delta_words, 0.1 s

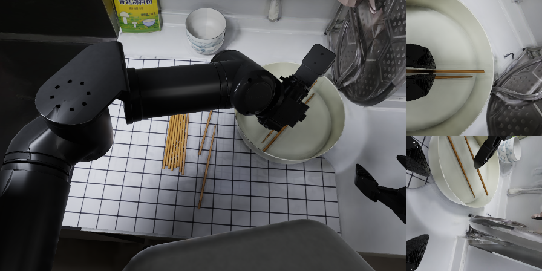R 387 643 204, -15 57 81, 98 -2 20, 92. L 230 683 356, 38 82 42, 74 0 -67, 6. Camera 771, 0 93 38, 100 0 0

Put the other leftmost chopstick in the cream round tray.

L right 1 down 29 near 1 tipaway 0 close 6
